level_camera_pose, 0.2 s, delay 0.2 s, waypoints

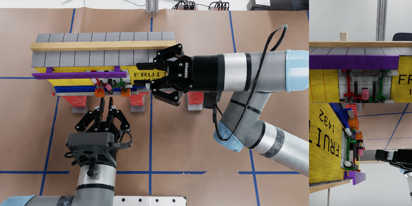R -28 394 212, -97 23 10, -11 -1 -99, 39. L -124 502 185, -3 26 96, 100 0 3, 20. Camera 806, 1 94 35, 100 -1 0
R493598303403523510489499401039 L469625296497526596600500503020

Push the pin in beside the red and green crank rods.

R493598303403523511489499401039 L469623290498526597600500502020
